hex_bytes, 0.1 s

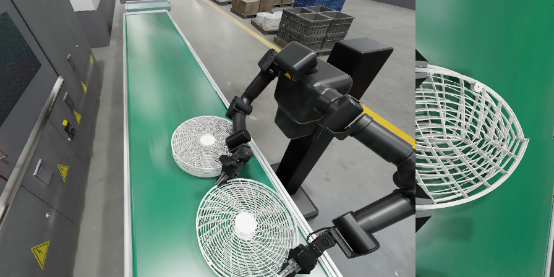R 57 880 520, -59 72 -36, -51 1 86, 7. L 295 884 131, -59 72 -35, -52 -1 85, 7. Camera 973, 0 72 69, 100 0 0

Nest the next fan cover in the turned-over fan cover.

7CC7F08288007FC807FFF7D37F282E800800800FFF
